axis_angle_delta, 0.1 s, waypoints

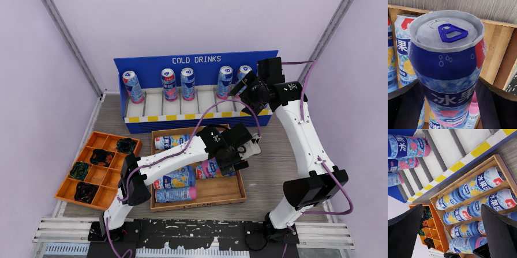R 416 -174 321, 67 22 -71, -39 -71 -59, 79. L 231 -132 167, 20 -40 -89, -96 -26 -10, 65. Camera -95 -21 892, 56 2 -83, 1 -100 -2

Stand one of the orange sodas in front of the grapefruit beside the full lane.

right position: 2.0 -1.0 -4.0; rotation: 0.43 0.62 -0.65 6.8; gripper: 8.0
left position: 7.9 4.1 7.0; rotation: -0.62 -0.51 0.60 16.9; gripper: 2.4
